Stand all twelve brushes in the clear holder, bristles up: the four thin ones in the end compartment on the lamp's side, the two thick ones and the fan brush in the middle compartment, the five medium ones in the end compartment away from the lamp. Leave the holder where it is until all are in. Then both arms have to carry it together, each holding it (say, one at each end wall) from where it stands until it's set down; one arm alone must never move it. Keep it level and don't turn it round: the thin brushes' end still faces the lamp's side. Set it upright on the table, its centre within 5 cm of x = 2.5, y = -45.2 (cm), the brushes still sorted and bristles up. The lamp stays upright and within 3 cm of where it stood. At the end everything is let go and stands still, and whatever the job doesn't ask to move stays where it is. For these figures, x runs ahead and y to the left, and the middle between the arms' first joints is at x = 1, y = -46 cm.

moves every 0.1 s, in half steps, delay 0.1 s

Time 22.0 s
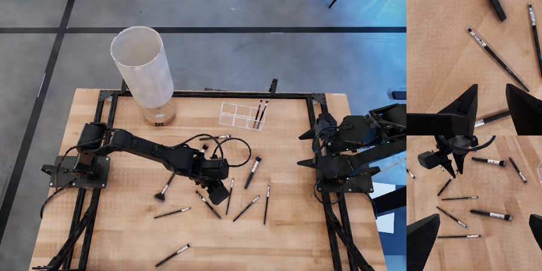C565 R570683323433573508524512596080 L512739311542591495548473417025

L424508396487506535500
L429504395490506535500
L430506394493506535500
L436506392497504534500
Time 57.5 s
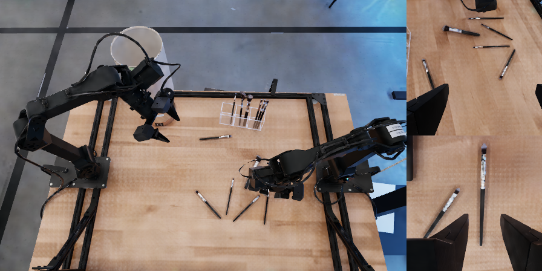C565 R561745304498599484598499478026 L478687342561573470467489406079

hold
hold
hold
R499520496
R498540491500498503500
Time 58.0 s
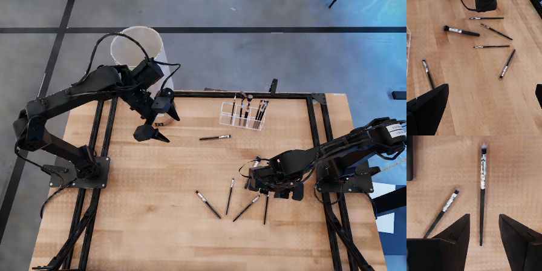C565 R561745304498599484598499478024 L478687342561573470467489406079

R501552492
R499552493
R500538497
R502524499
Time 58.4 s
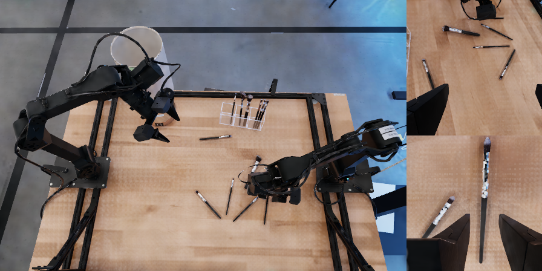C565 R561754302496599483598500479024 L478687342561573470467489406079

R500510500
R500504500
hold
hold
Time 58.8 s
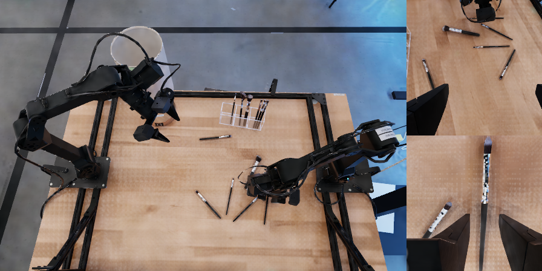C565 R561757302497599483598500479024 L478687342561573470467489406079

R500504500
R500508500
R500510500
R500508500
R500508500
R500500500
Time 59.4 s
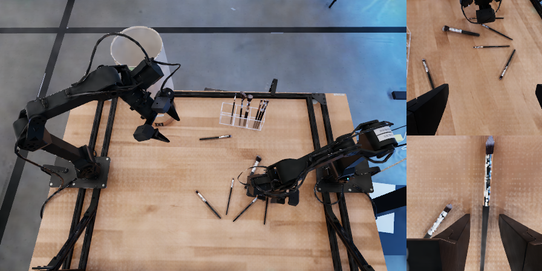C565 R561758302496598483598500479024 L478687342561573470467489406079

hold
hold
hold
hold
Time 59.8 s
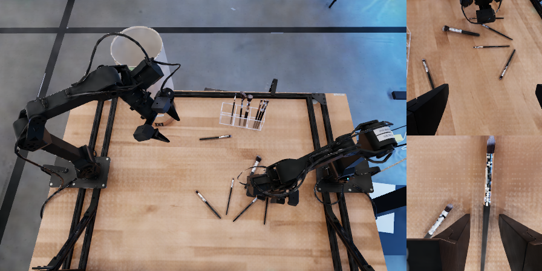C565 R561758302497598483598500479024 L478687342561573470467489406079

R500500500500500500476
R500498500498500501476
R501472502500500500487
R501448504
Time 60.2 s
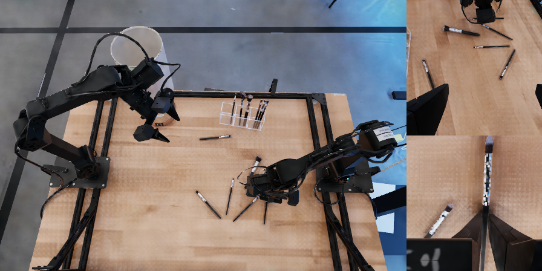C565 R560757302496598483598500479004 L478687342561573470467489406079

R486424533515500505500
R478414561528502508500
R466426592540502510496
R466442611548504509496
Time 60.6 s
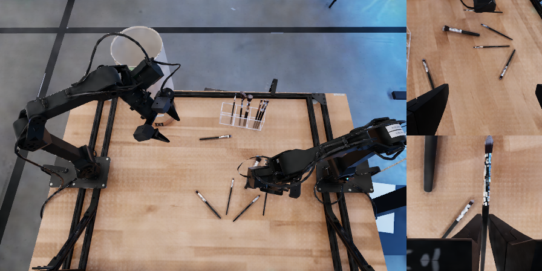C565 R558743310493600496597506478004 L478687342561573470467489406079

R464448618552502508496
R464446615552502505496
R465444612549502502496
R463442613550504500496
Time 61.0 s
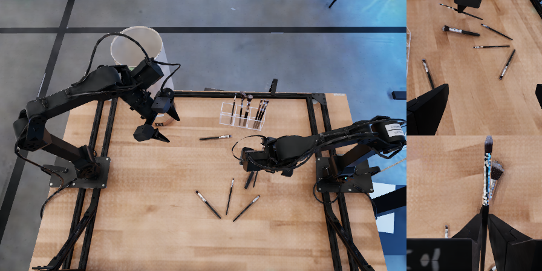C565 R550732333489595530597517481004 L478687342561573470467489406079

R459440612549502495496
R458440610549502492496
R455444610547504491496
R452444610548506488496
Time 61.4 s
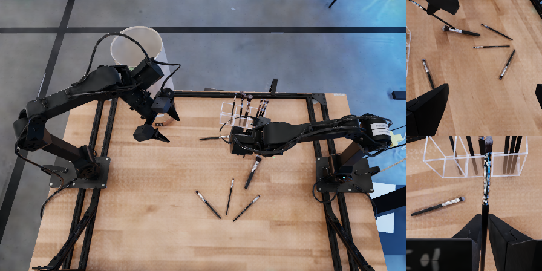C565 R542721356493580560597519486004 L478687342561573470467489406079

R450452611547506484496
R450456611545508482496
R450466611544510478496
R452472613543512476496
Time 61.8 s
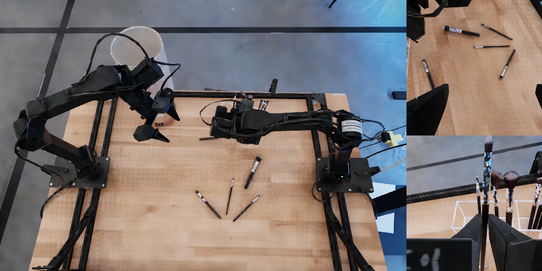C565 R532713378504556582598511487004 L478687342561573470467489406079

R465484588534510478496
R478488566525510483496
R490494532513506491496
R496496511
